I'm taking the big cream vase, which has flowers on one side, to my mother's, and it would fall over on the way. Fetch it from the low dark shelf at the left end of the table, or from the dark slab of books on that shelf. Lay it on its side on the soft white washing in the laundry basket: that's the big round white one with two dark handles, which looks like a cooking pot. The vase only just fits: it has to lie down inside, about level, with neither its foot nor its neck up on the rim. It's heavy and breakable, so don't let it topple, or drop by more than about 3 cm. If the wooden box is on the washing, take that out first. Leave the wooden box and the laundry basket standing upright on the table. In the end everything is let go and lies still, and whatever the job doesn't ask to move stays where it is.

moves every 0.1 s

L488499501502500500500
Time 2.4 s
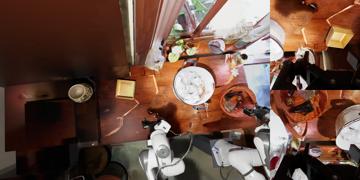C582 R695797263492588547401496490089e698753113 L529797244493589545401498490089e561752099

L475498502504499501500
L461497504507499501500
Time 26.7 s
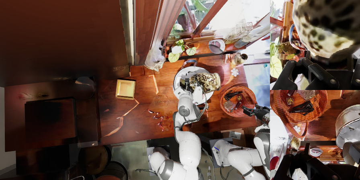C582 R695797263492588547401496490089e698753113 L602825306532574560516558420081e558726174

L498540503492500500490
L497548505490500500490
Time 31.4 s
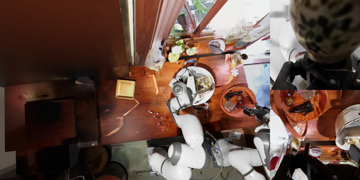C582 R695797263492588547401496490089e698753113 L603859305536591519515514402089e571736196

L494487502
L492481500
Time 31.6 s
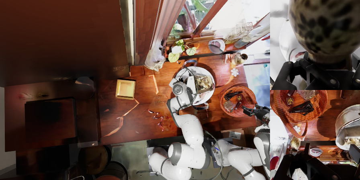C582 R695797263492588547401496490089e698753113 L603859305536591518515514402089e571736196

L490475499
L488469498
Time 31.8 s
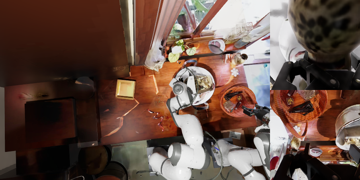C582 R695797263492588547401496490089e698753113 L602858305535592517514513402089e571735195

L486465498502497498500
L484460497502497498500
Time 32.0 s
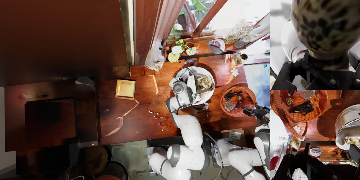C582 R695797263492588547401496490089e698753113 L601855305535592517514513402089e569734193

L481458494502497498500
L482447492502497498500
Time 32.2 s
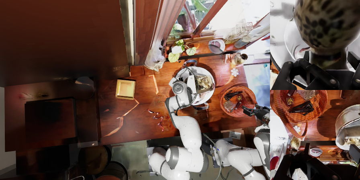C582 R695797263492588547401496490089e698753113 L600852305535592517514513402089e568733192

L483438491502497498500
L491426493502497498500
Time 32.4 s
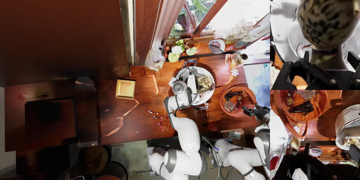C582 R695797263492588547401496490089e698753113 L598843304535592517514513402089e564731187

L498418494502497497500
L504413496502497497500
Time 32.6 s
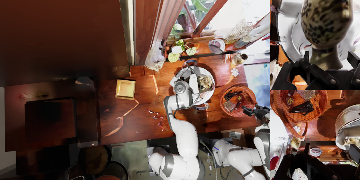C582 R695797263492588547401496490089e698753113 L598833303535592517514513402089e560729182

L506412499502497497500
L507419501502497497500
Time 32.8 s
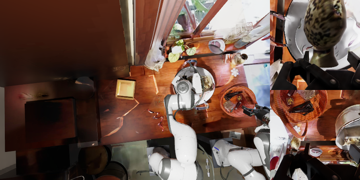C582 R695797263492588547401496490089e698753113 L599824302535592517514513402089e557727179

L507426502502497498500
L505440503502497498500
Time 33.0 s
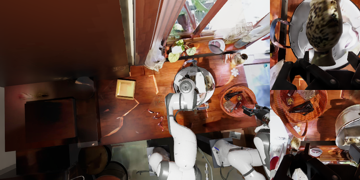C582 R695797263492588547401496490089e698753113 L601811302535592517515513402089e555726175

L503451504502498498500
L500467504502498498500
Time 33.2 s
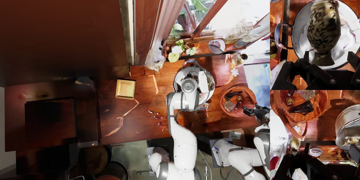C582 R695797263492588547401496490089e698753113 L603805302536592518515513402089e554726174

L498479504502498499500
L496486504502498499500
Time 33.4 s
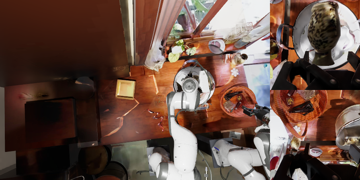C582 R695797263492588547401496490089e698753113 L603804302535592518514513402089e554726174

L496488503502498498500
L496488504502498498500
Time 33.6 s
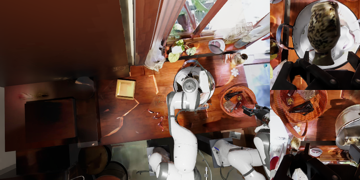C582 R695797263492588547401496490089e698753113 L603804302535592518515513402089e554726174

L496488504502498498500
L496489503502498498500
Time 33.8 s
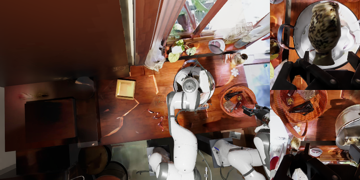C582 R695797263492588547401496490089e698753113 L603803302535592518515514402089e554726174

L497492502
L498495501
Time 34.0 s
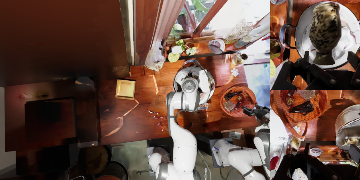C582 R695797263492588547401496490089e698753113 L602801303536591519516514402089e553726173

hold
hold
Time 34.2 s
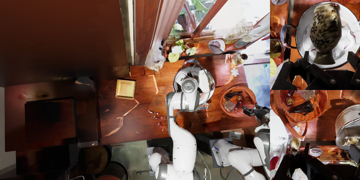C582 R695797263492588547401496490089e698753113 L602800303536591520516515402089e553726173

L501502500
L501503500
L501503500
L501502500
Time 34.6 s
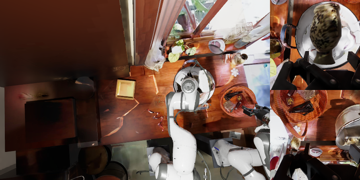C582 R695797263492588547401496490089e698753113 L602800303536591520516515402089e553726173

L501502500
hold
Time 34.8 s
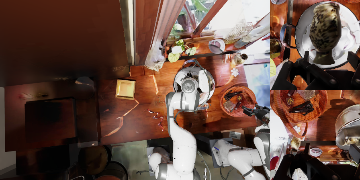C582 R695797263492588547401496490089e698753113 L602801302536591520516514402089e553726173

hold
L502500501
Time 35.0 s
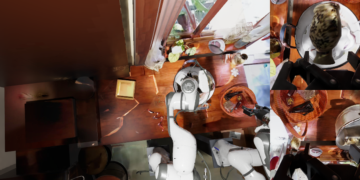C582 R695797263492588547401496490089e698753113 L601801302536591520517515402089e553726173

L502500501
L502499501
